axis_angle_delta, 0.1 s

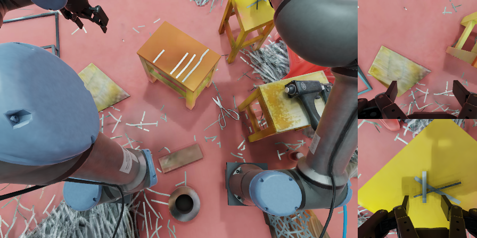R 806 -336 303, 0 0 -100, -89 45 0, 55. L 556 325 370, 0 0 -100, -19 -98 0, 88. Camera 80 -9 940, 23 2 -97, 2 -100 -2

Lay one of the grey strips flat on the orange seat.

right position: 0.0 0.0 -0.3; rotation: -0.09 -0.22 0.97 0.1; gripper: 1.4
left position: 0.0 0.0 0.0; gripper: 8.8
